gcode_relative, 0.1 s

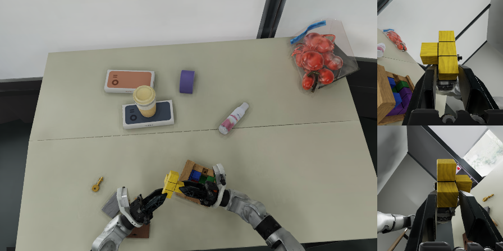R 279 30 182, 16 92 36, 68 16 -72, 24. L 262 85 178, 56 -76 35, -68 -18 71, 23. Camera 48 -8 1058, 43 3 -90, 3 -100 -2

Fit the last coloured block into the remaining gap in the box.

T1 G91 G1 X0.0 Y0.0 Z0.0 A0.0 B0.0 C0.0 S11.9
T2 G91 G1 X0.0 Y0.0 Z0.0 A0.0 B0.0 C0.0 S10.2
